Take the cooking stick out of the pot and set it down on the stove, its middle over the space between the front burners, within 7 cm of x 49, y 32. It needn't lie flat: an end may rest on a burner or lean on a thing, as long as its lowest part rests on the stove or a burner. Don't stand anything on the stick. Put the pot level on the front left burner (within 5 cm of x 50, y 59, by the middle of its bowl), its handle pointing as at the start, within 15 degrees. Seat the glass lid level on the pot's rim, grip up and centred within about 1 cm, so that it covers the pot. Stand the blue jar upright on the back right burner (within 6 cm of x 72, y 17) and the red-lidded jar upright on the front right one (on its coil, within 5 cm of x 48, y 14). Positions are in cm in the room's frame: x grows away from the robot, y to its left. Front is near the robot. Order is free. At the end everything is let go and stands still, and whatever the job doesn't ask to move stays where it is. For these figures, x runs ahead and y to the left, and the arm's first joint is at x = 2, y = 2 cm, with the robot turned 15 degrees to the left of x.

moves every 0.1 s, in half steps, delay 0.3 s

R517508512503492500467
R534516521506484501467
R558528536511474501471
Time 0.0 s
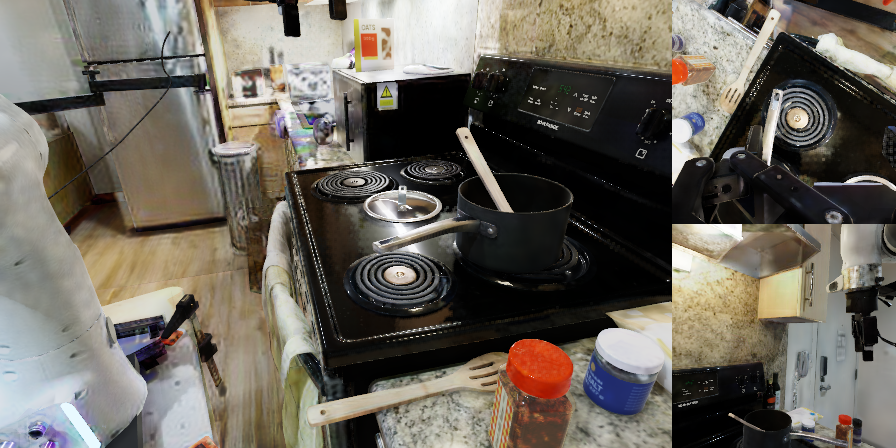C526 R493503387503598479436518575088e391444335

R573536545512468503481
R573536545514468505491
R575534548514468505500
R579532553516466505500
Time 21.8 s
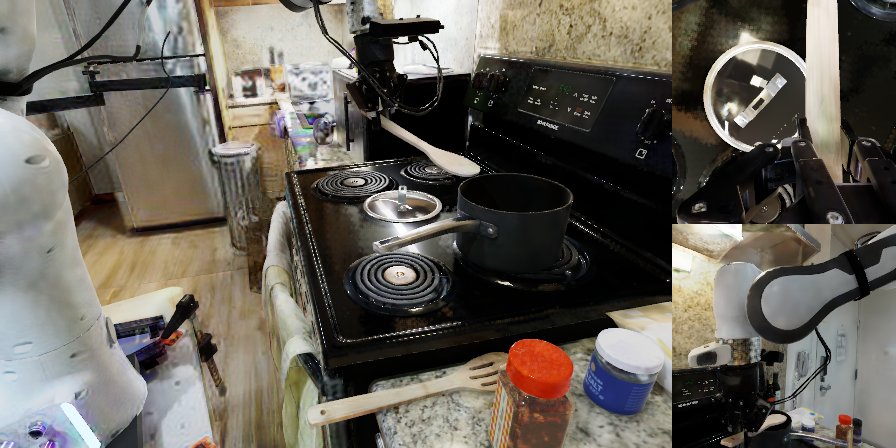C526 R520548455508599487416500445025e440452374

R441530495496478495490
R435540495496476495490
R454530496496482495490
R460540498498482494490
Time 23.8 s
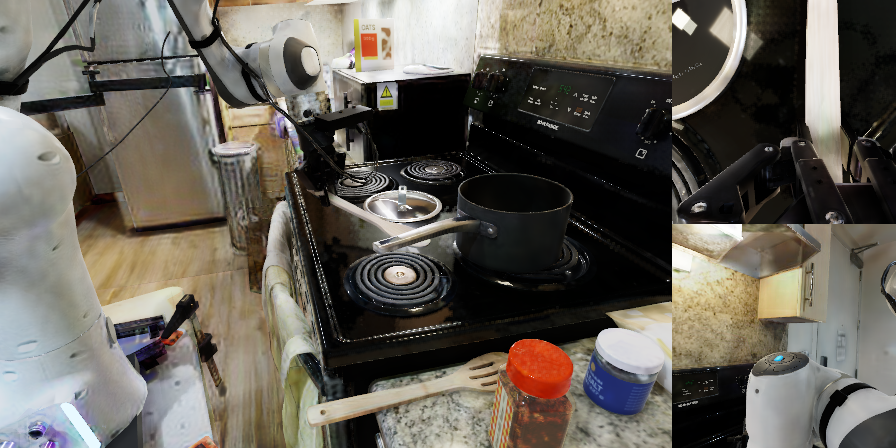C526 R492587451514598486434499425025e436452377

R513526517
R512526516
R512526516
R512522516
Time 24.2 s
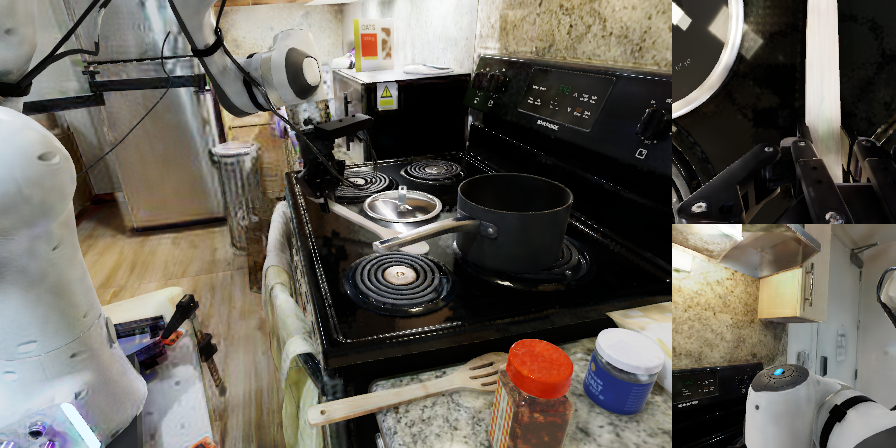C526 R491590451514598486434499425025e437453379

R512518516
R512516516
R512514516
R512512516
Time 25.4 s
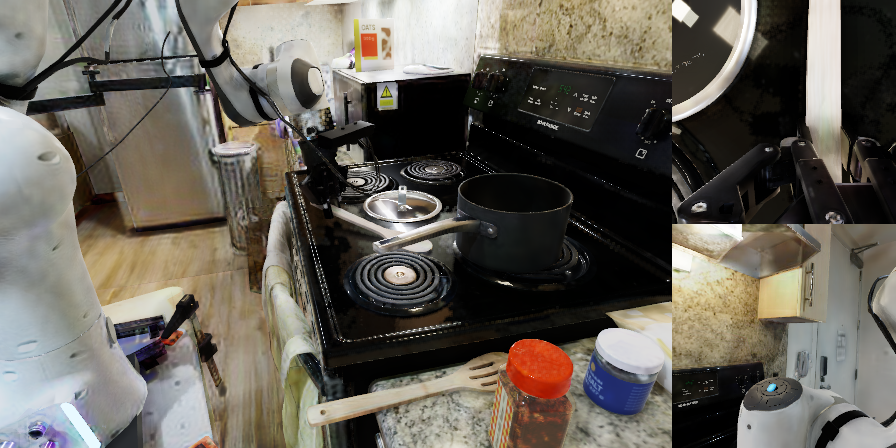C526 R493594454516598486434500425025e440455382

R499496496
R499496496
R499496496
R498496497
R498496497
R498496497
R498496497
R498496497
R498496497
R498496497
R498496497
R498496497
R498498497
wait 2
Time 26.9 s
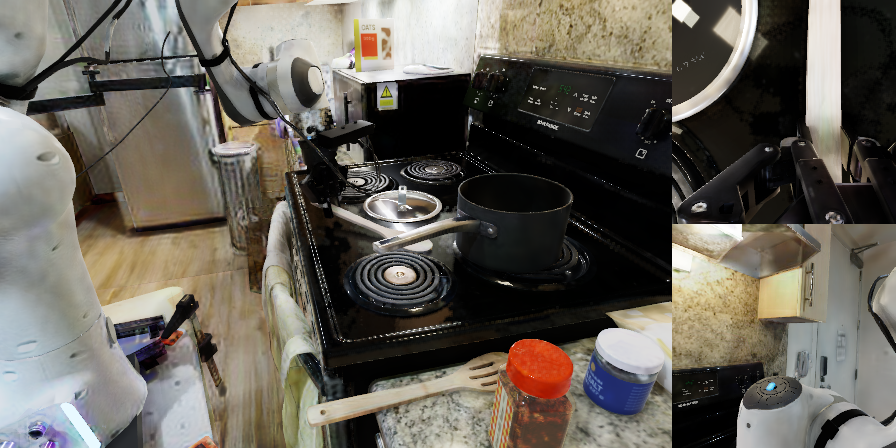C526 R493594454516598486434500425025e440455382

hold
hold
R499500498500498500521
R499500498500498500521
R500500500500498500521
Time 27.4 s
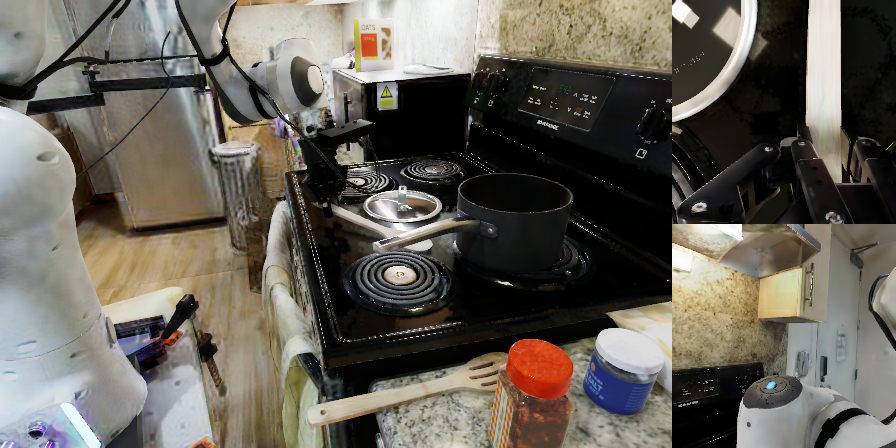C526 R493594454516598486434500425025e440455381

R500500500500498500514
R500476503
R498452504
R511416494503510500500
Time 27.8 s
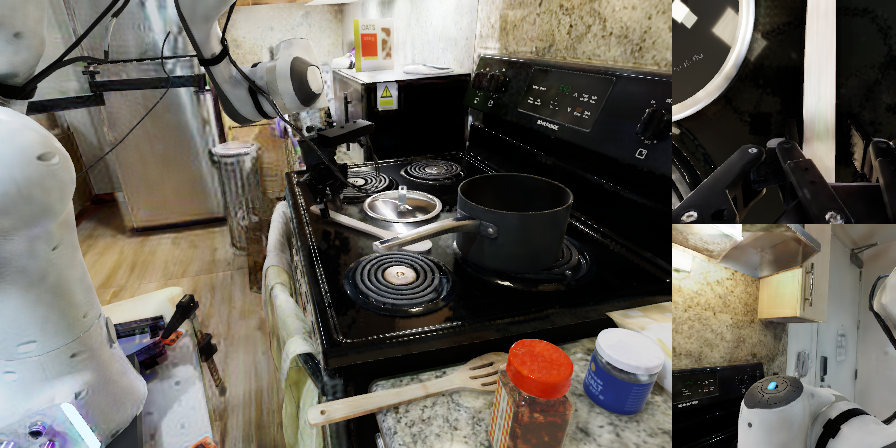C526 R493594453516598486434500425043e439455381

R525388483504520502500
R546392467508534504500
R563406457509544505500
R567434453511548507500
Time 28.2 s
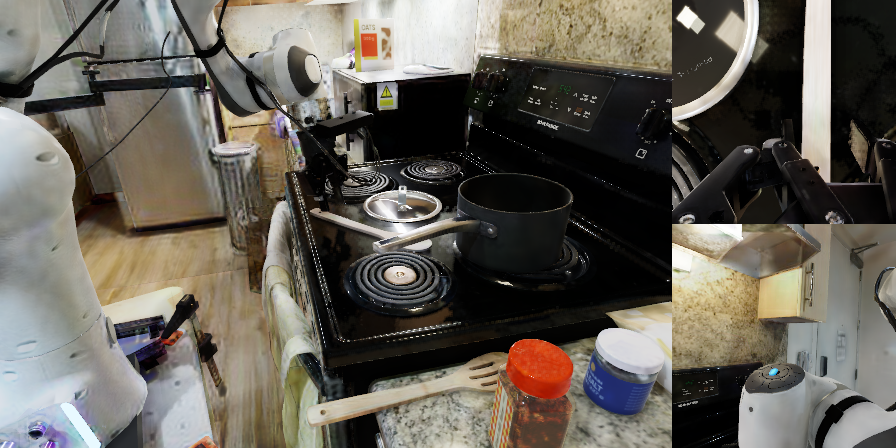C526 R494587453517597485433500426046e438453378

R570454453511550507500
R555474470508540507500
R553478474508540507500
R554474476509542505500
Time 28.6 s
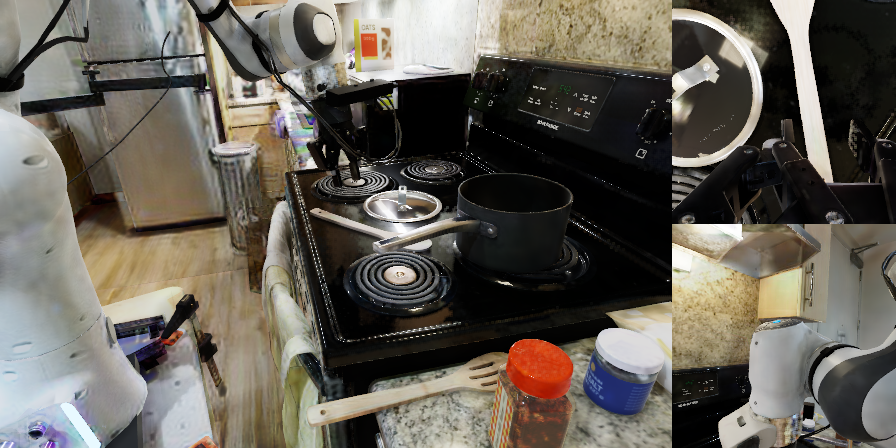C526 R503572445514598486420503440046e435448370

R548476483509536505500
R554472478509538505500
R559468472511542507500
R550472479508536507500
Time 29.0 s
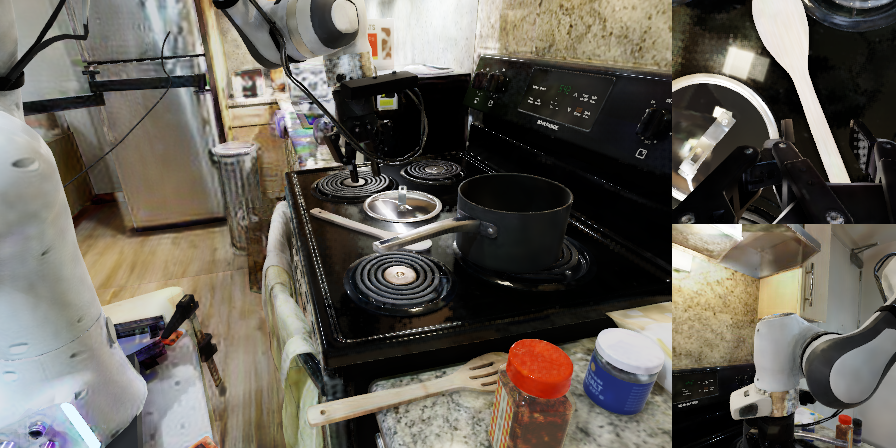C526 R512568439511599487410504457046e435447367

R557470476509538505500
R562468475511542507500
R551474484509536505500
R557472479509538505500
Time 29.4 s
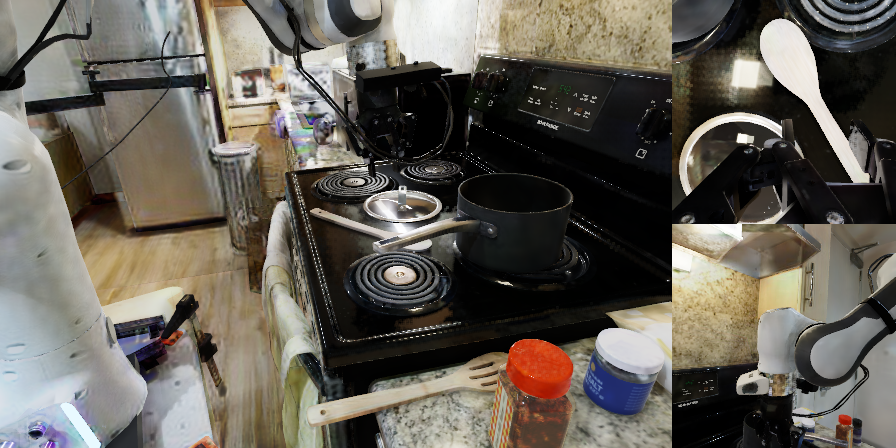C526 R520564432508599488404505474046e437447365

R563472477511540507500
R553476484509536505500
R561474481511538507500
R565476480511540507500
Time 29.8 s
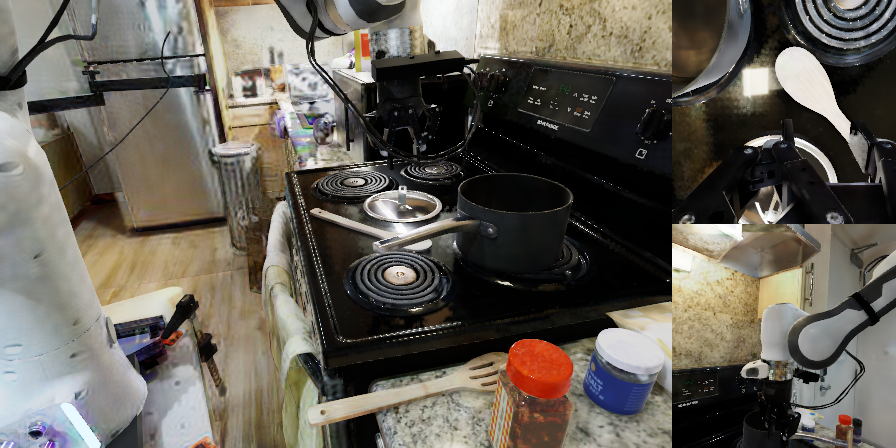C526 R527560427506599490401505489046e438447364

R557482486509534505500
R559484488509532505500
R554490494509530505500
R550494499508528507500
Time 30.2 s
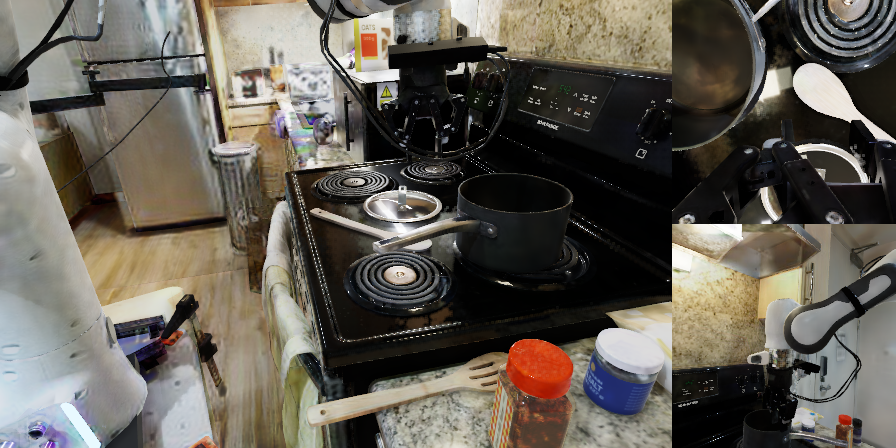C526 R536554420503600493401504510046e439447362

R547498502506524505500
R541500507506520505500
R536502510506516505500
R531504511506514505500
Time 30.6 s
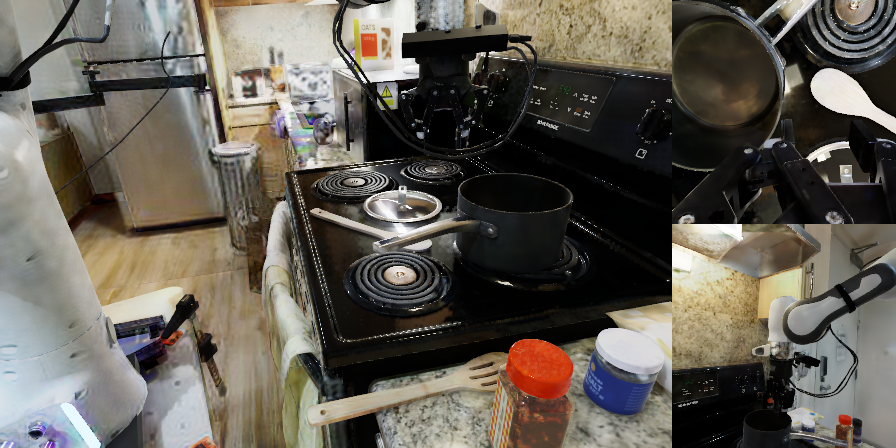C526 R542550415502600496403503523046e441447361

R531504511505512506500
R530504510505512506500
R531504511506512505500
R530506512505512504500
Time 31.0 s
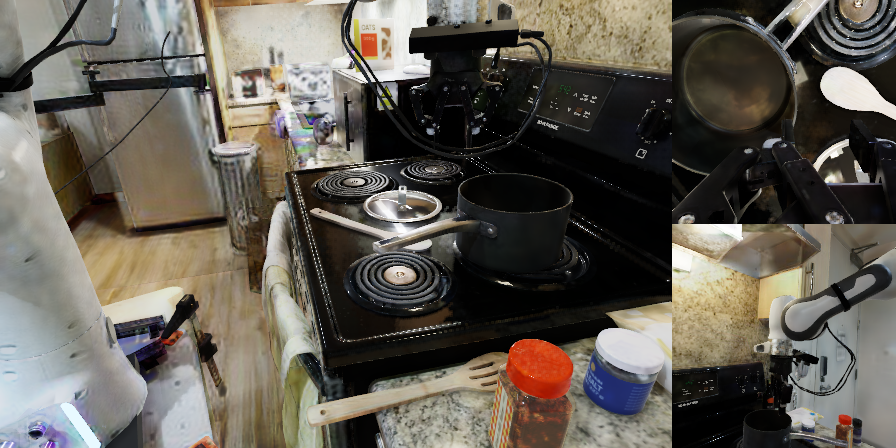C526 R545549413502600497405503530046e442448361

R524508514505508504500
R521510517504506505500
R516510518504504505500
R515510519504504505500
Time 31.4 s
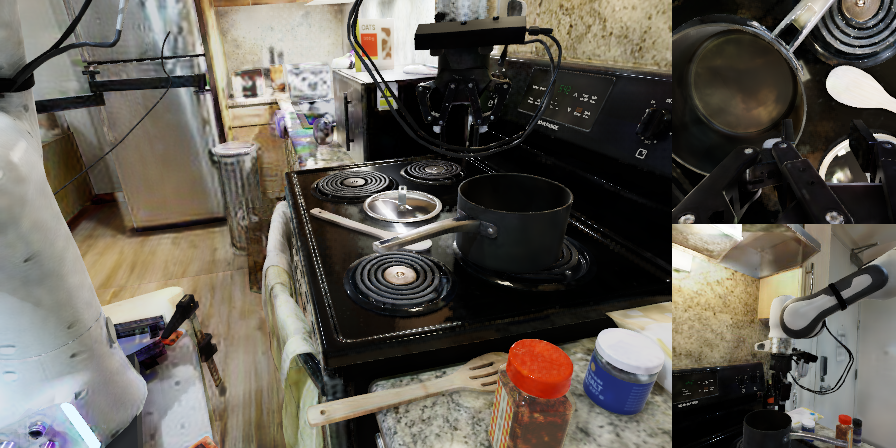C526 R547548412501600498406502534046e443448361

R515510519504504505500
R515510519504504505500
R515510516
R513508513
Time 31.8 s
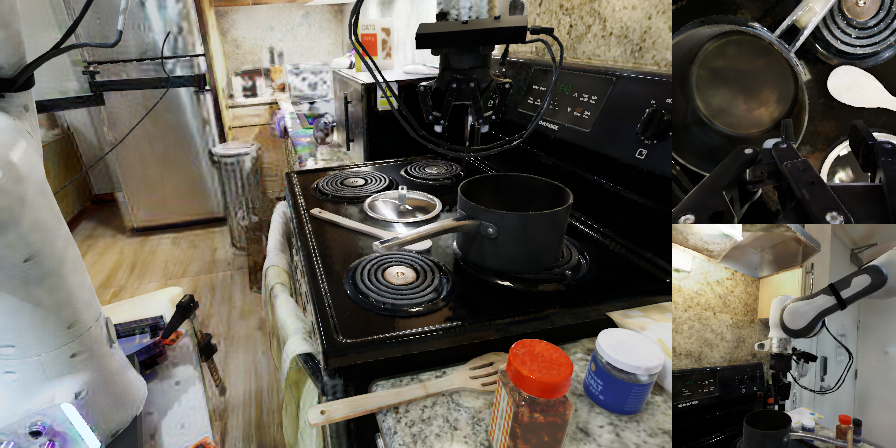C526 R547548412501600498406502535046e443448361

R506506508
R501500504
R498498501
R496496498
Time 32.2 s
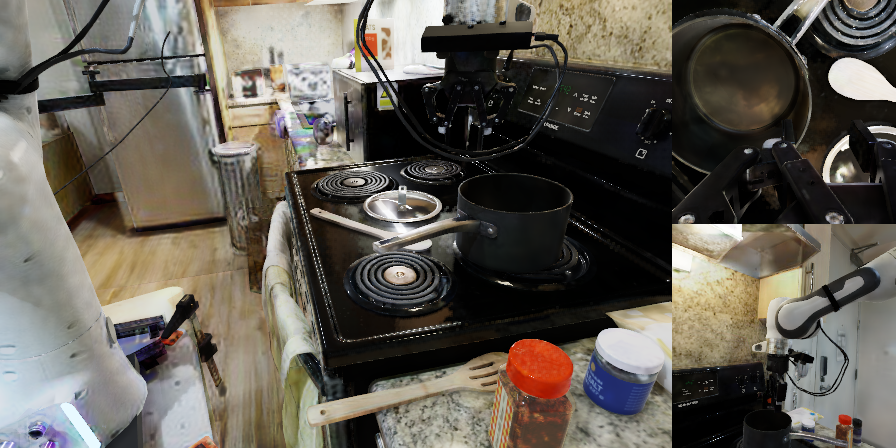C526 R549549414499600499407500537046e446450362

R496496498
R495498496
R495498496
R495498496
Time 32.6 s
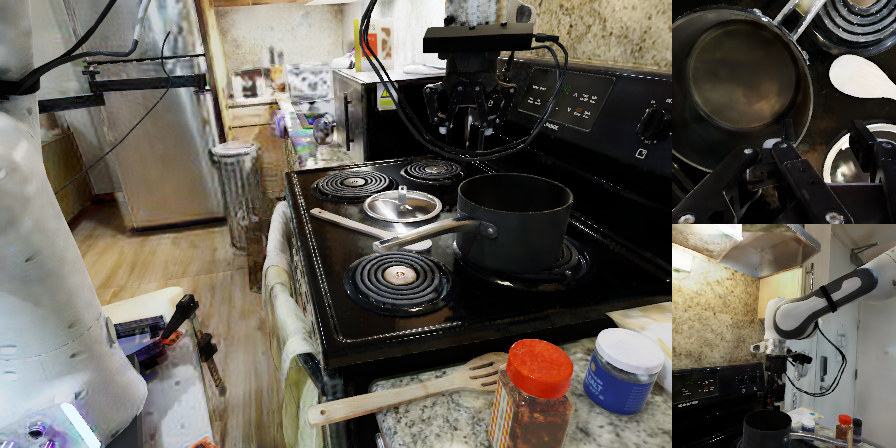C526 R550549415499600499407500537046e447451363

R495498496
R495498496
R496498498
R495498496
R495498496
R496498498
R496500498
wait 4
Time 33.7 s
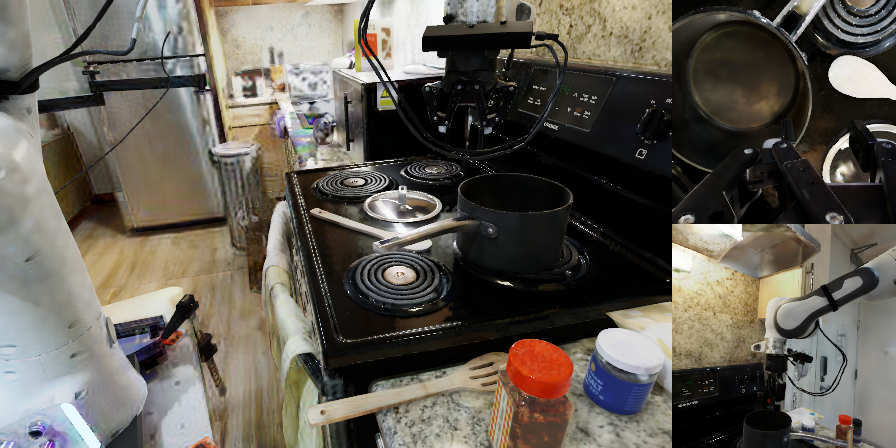C526 R549549414499600499407500537046e446450363

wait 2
R502520499
R500538497502496499500
R502566496502494499500
R505588496502492499500
R508584497502494499500
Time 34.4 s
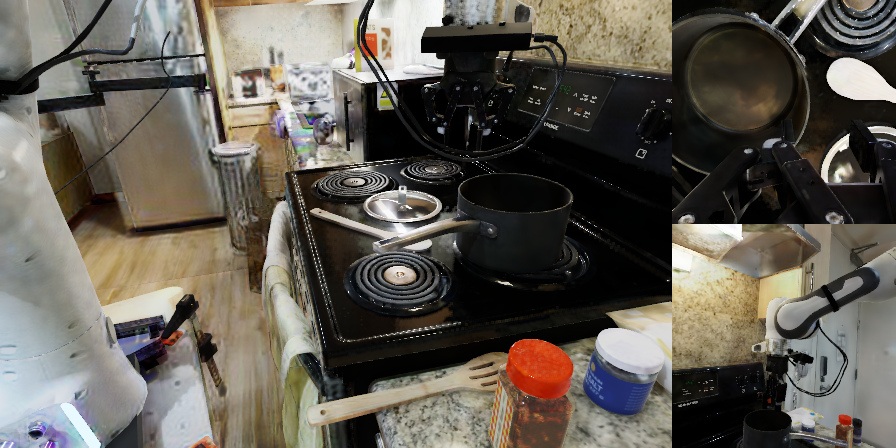C526 R549549414499600499407499536046e446450363

R512584499
R515576503
R516566505
R515558506503498498500
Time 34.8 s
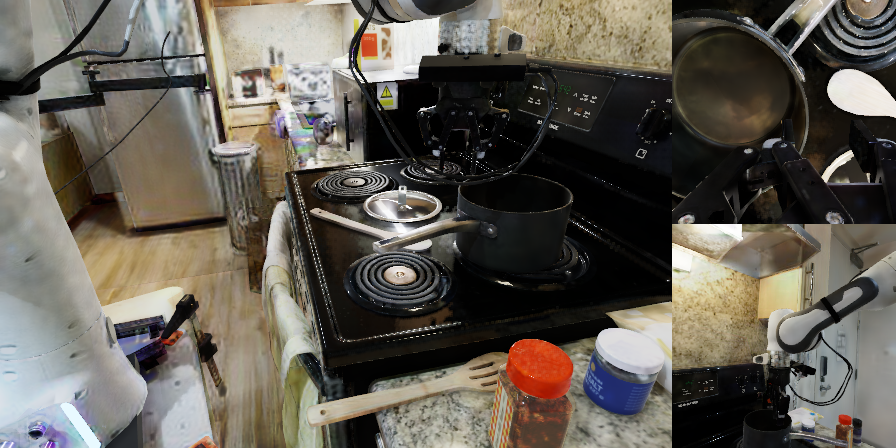C526 R547560413498600498406499533046e447451364

R516548508
R516540508
R516534508
R515532509
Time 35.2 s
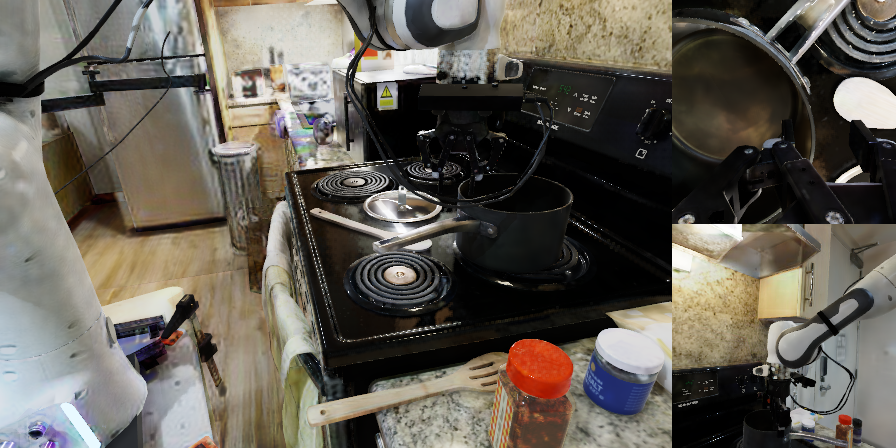C526 R547568412498600498405499532046e450453365

R515532509
R515534509
R515532509
R515526509
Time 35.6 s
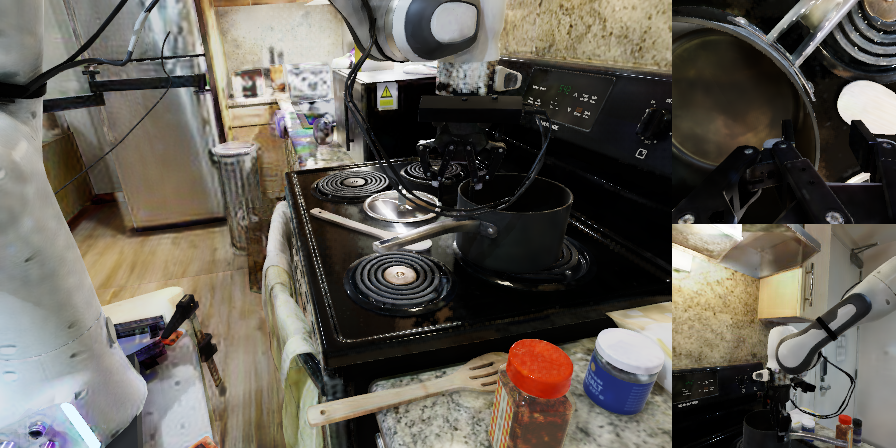C526 R547571412498600499405499531046e451454366

R515520509
R515516509
R513514510
R512512509
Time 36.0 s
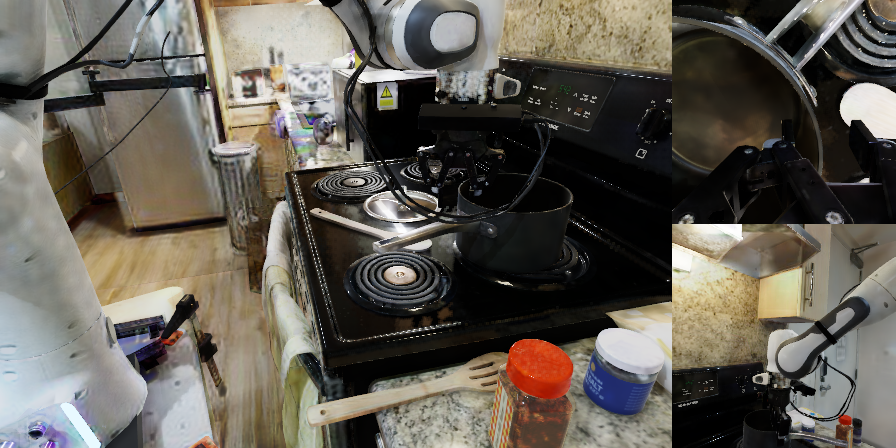C526 R547574412498600498405499531046e452454366

R511508507
R506504505
R506500505
R505496504
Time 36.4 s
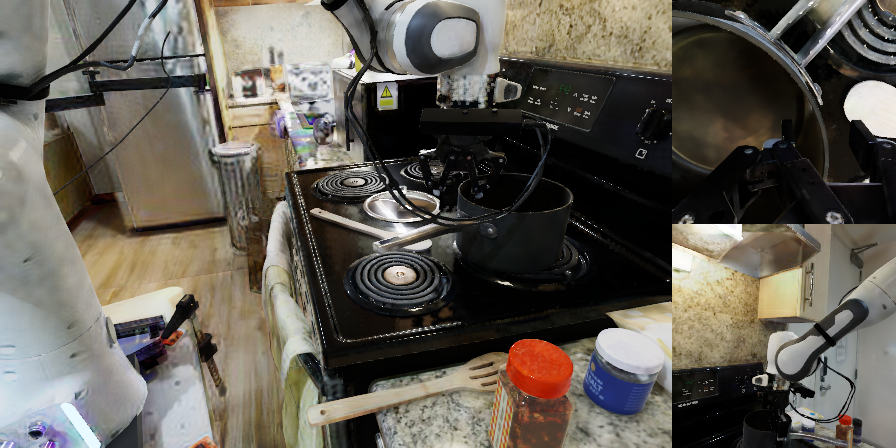C526 R548576412499600500405499532046e453455367

R504496502
hold
hold
hold
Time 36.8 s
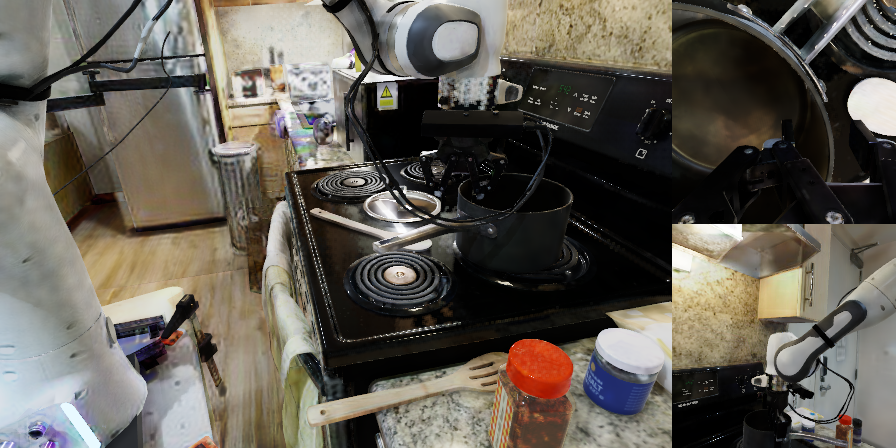C526 R549576413500600500405500532046e453455367

hold
hold
hold
hold
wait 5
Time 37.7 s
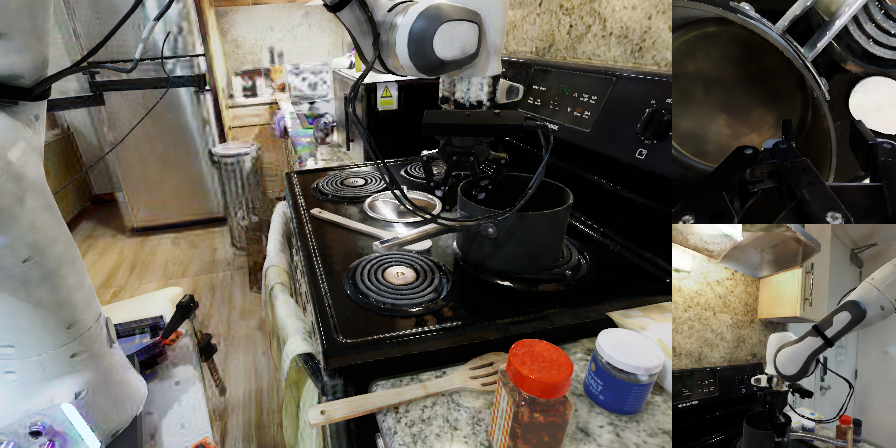C526 R549576413500600500405500532046e453456367

hold
R500500500499500498460
R500500500499500498460
R500500500499500498460
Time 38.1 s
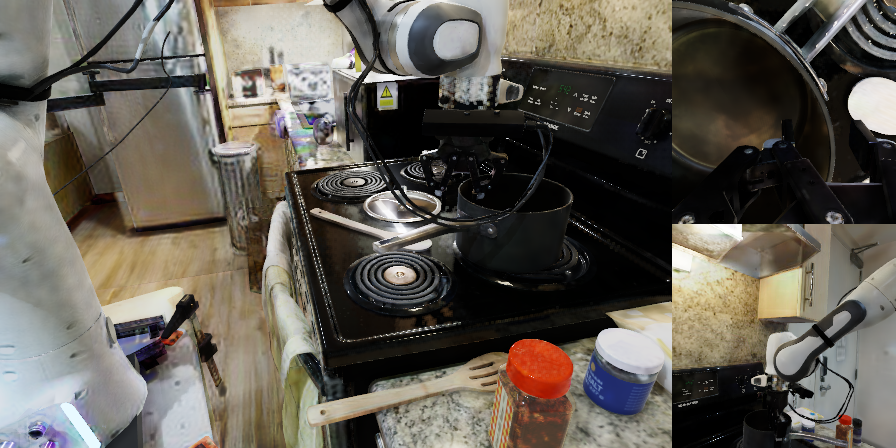C526 R549576413499600500405499532046e453456367

R500500500499500498467
R500500500499500498477
R500500500499500498487
R500500500499500498494
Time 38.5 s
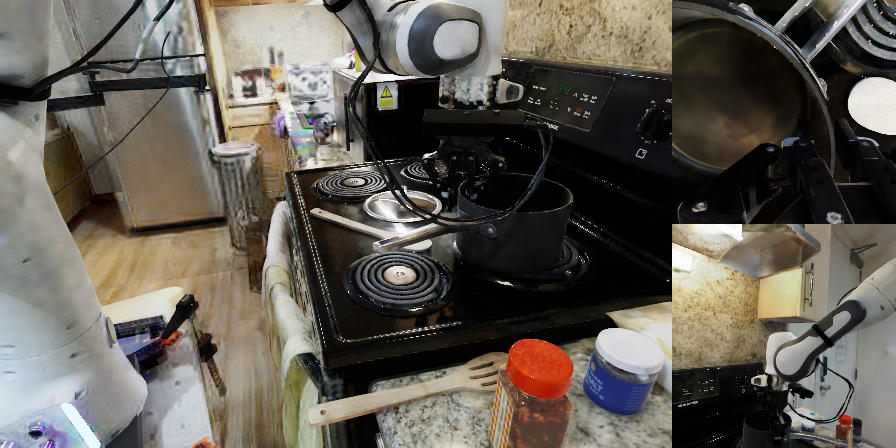C526 R549576413499600500405499532018e453456367

R500500500499500498494
R497474502499500498494
R495450506
R482412526
R467378543
R458378563
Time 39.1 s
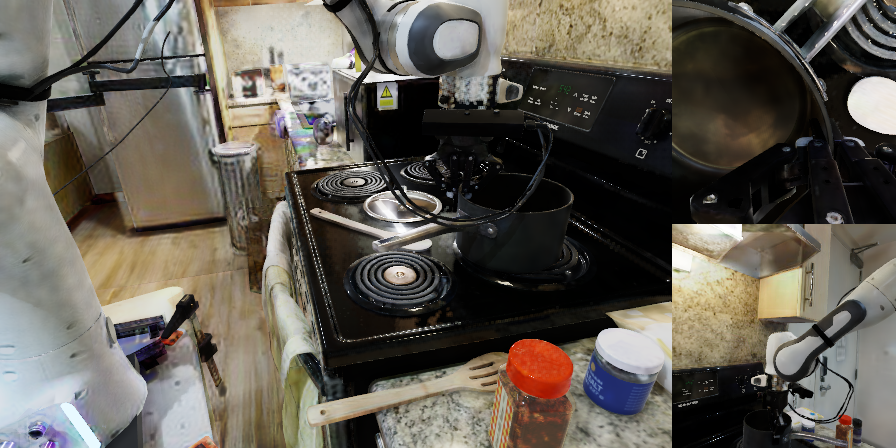C526 R549576413499600500405499531006e453455367

R452390572
R449412575
R462438549
R465454550
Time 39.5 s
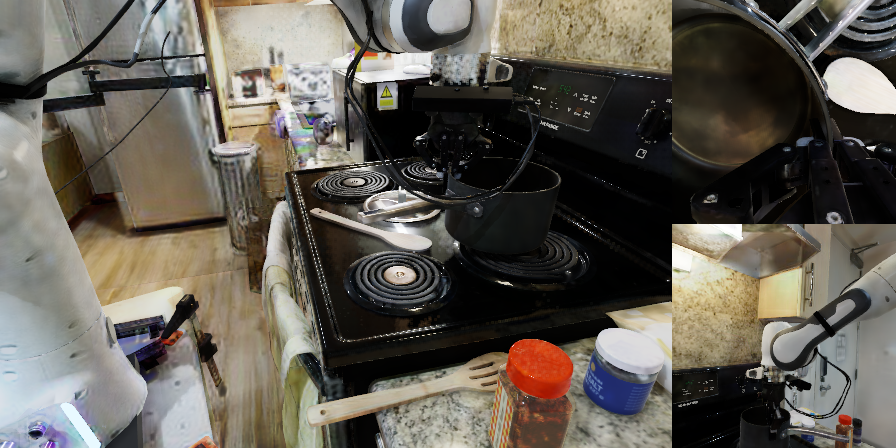C526 R544567420497600500405497530005e450454367

R466462551
R461462561499504496495
R470462549
R467462556498502494495
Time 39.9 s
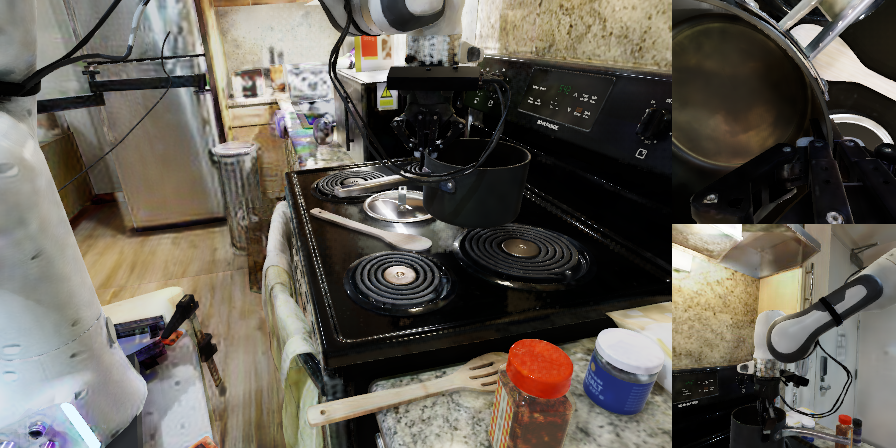C526 R537563431497600500405497530005e446452368

R467462559498502494495
R463462569498504494495
R473462556498504494495
R474464561498504494495
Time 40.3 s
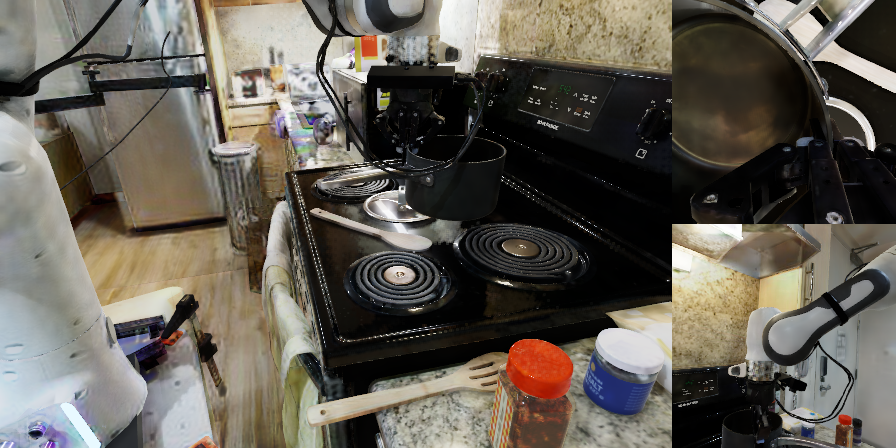C526 R530563440497600500405497530005e445452370

R473466564498502494495
R471468573498502494495
R480470559498502494495
R478470563498504494495
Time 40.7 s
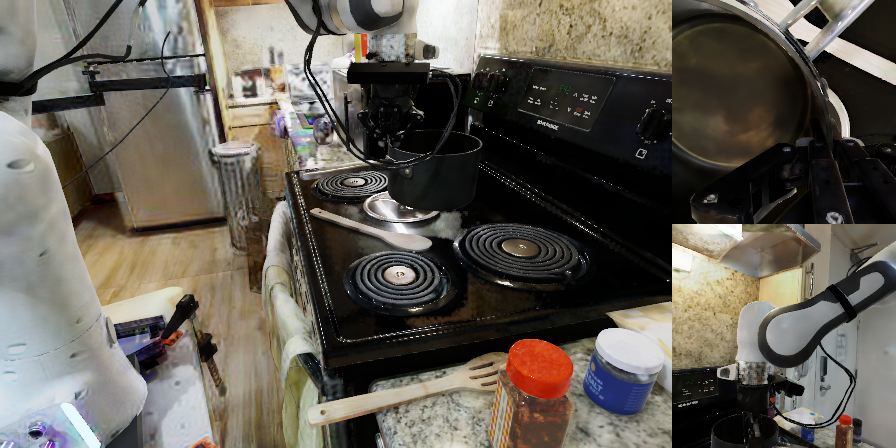C526 R523562449497600500405497530005e443452372

R476470567498504494495
R472470575499504496495
R479468562
R477470566
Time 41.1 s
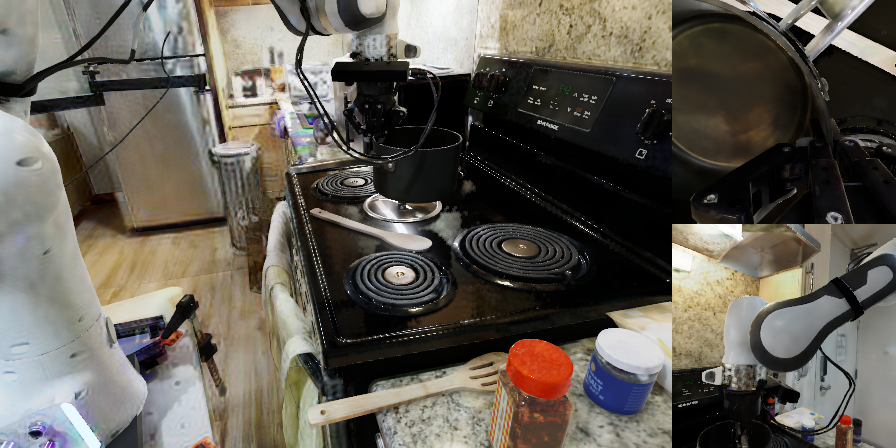C526 R517562458497600500405497530005e442453375

R475470570498502494495
R470470576498504494495
R479470564498504494495
R476470567498504494495
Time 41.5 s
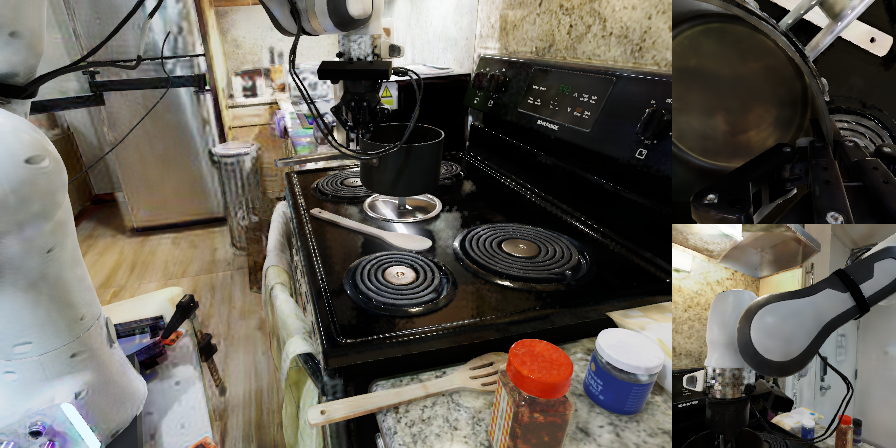C526 R510562469497600500405497530005e442455379

R475470570498502494495
R472468578498502494495
R479468564
R477470568
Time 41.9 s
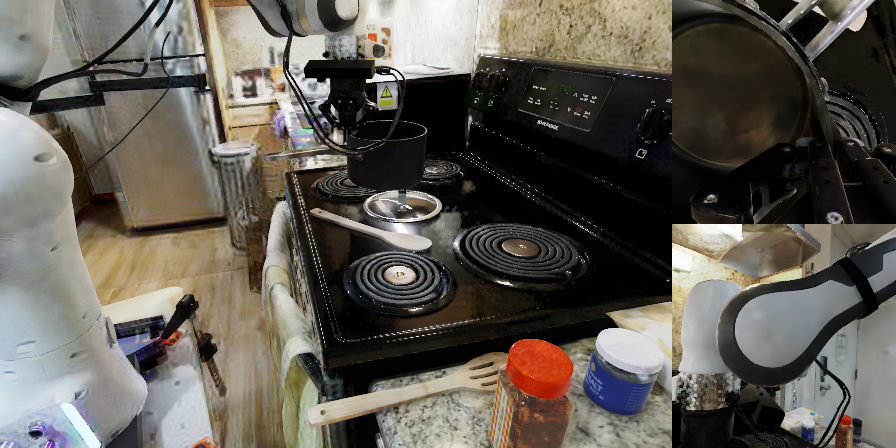C526 R503562478497600500405497530005e442457383

R475470572499504496495
R471470580499504496495
R480470566499504496495
R478476570498504494495
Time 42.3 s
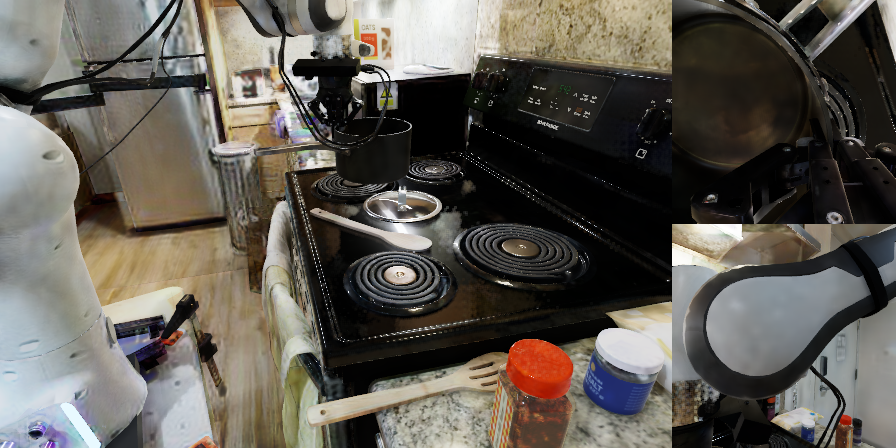C526 R497562488497600500405498530005e442460388

R475482572498504494495
R471486580498504494495
R480484566499504496495
R489506551499504496495
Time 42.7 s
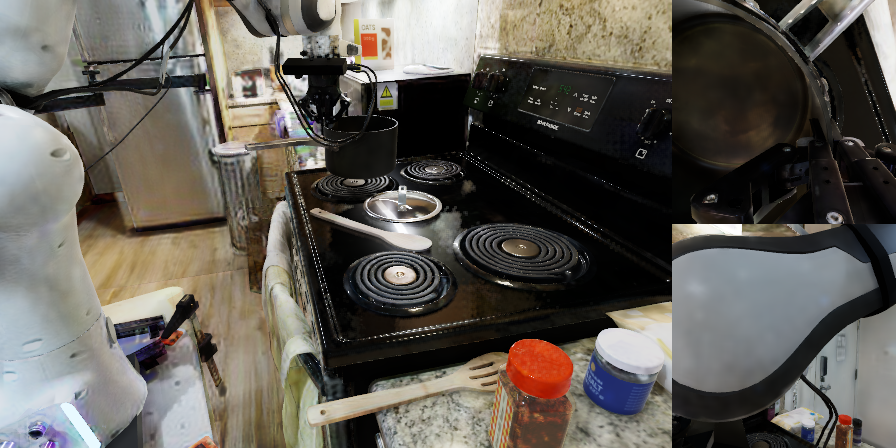C526 R490562498497600500405497530005e442464393

R500520536499504496495
R507528525499504493495
R508528524501504494495
R510516525502502493495
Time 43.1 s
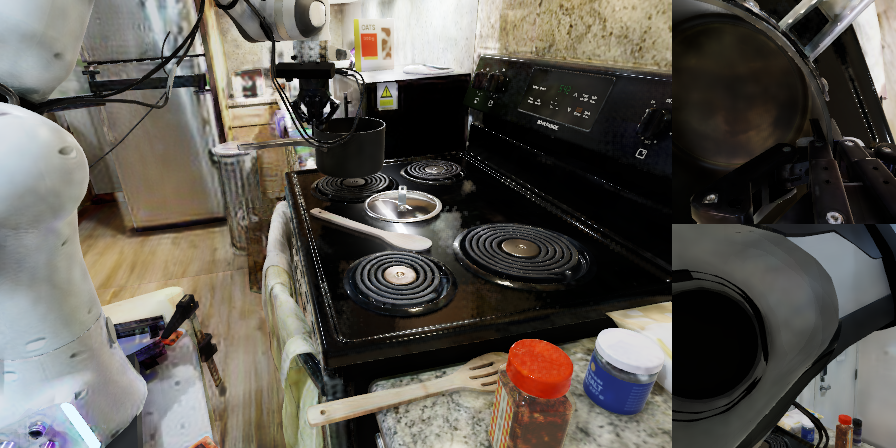C526 R484565506497600499405497530005e441470399

R510506523504502492495
R512496521504502492495
R512492519504504492495
R511494514504504495495
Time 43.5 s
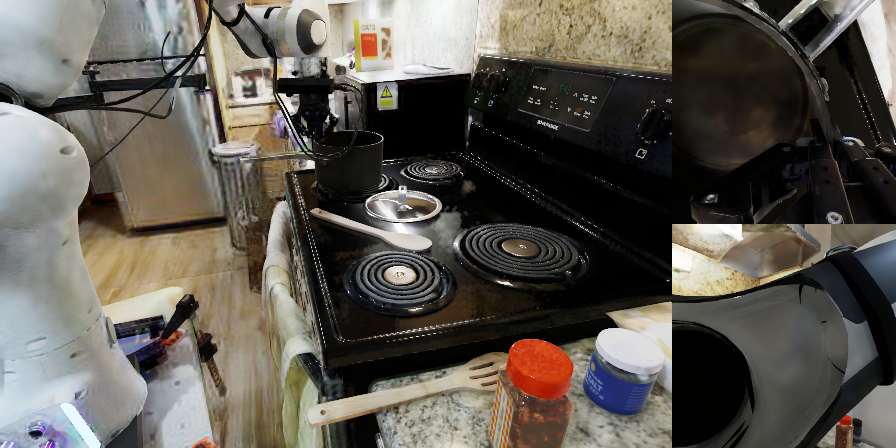C526 R484574508496600497405497530005e442474402

R510500513504502495495
R510506513
R509510511
R507510509
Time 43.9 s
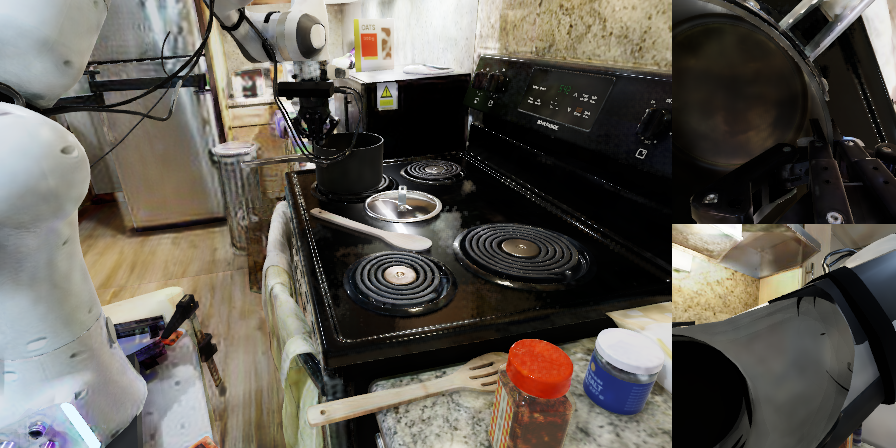C526 R484575509497600498405498531005e443475402

R506508508
R506506508
R506506508
R506506508
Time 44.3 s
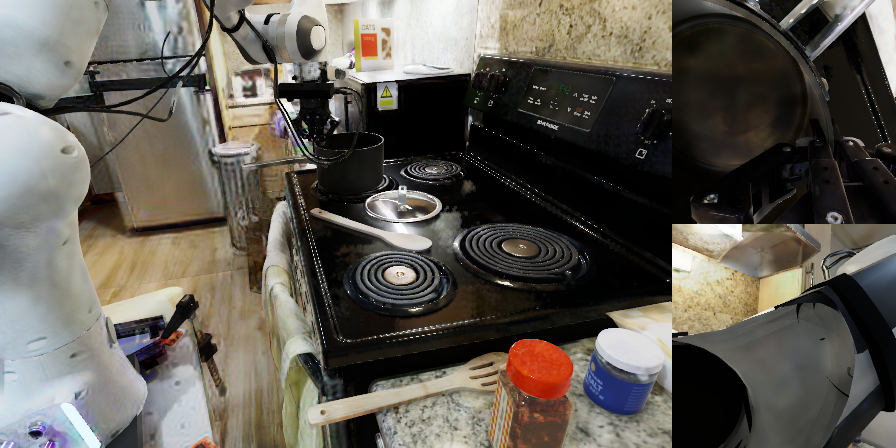C526 R484576509498600498405499530005e443475403

R506506508
R506504508
R505504506
R505504506
R504504505
R502504503
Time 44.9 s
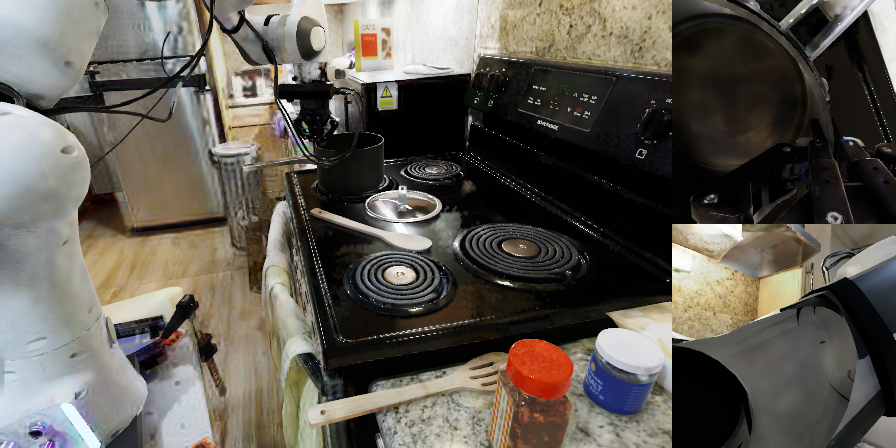C526 R485576509499600499405500531005e443475403

R502504503
R502504503
R501504502500500500540
R501502502500500500540
R500502500498500501540
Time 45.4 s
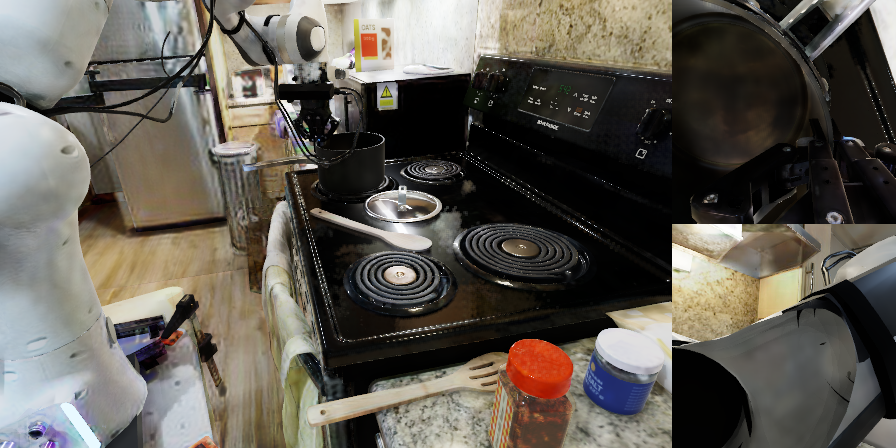C526 R485576510500600499405500531005e443475403

R498498497498500501533
R498468494498500501524
R498440494498500501515
R507404482498500501505
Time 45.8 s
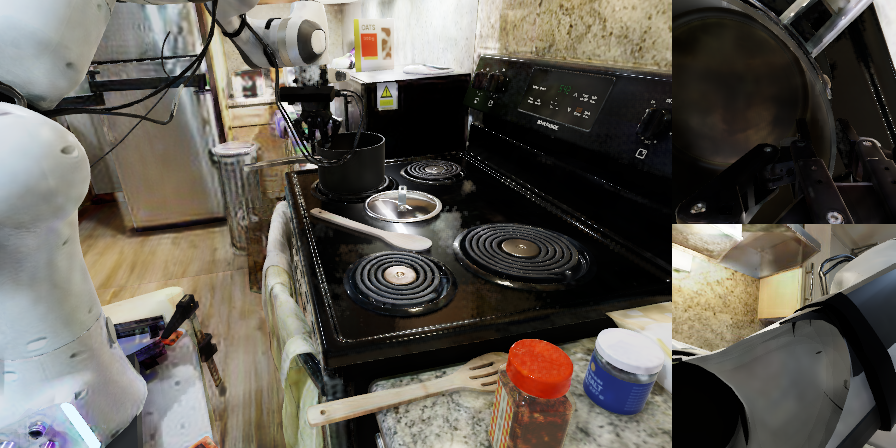C526 R485577511500600500405500531030e443476403

R513374467
R529392442496496501500
R542422424494494502500
R551456410494492502500
